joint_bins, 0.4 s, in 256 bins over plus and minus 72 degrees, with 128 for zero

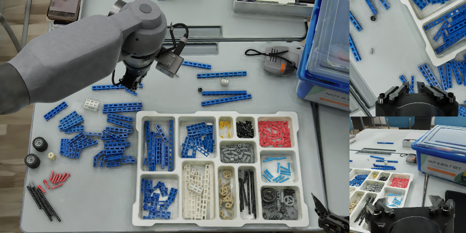R joints -124 68 69 137 31 -27 -25, 302 -317 138, 79 22 -56, 26 -97 -2, 88. L joints -25 -72 78 -67 -4 22 71, 578 98 40, 7 12 -99, -88 47 -1, 16. Camera 111 2 997, 38 0 -93, 0 -100 0

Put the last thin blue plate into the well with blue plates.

128 128 128 128 128 128 128 255 132 127 129 132 129 125 125 45
